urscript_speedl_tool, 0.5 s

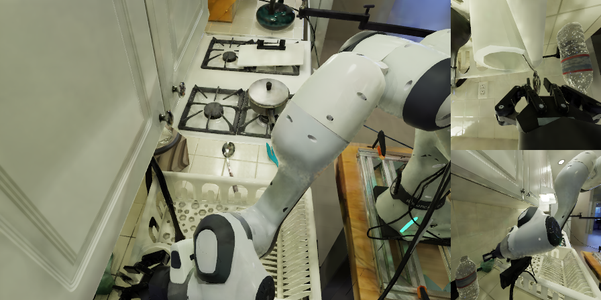R -219 700 240, -83 50 26, -33 -5 -94, 38. Camera 852, 0 75 66, 100 0 0

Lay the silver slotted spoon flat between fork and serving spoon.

speedl(in_tool([0.000, 0.000, 0.000, 0.00, 0.00, 0.00]), a=5)
rq_move(141)
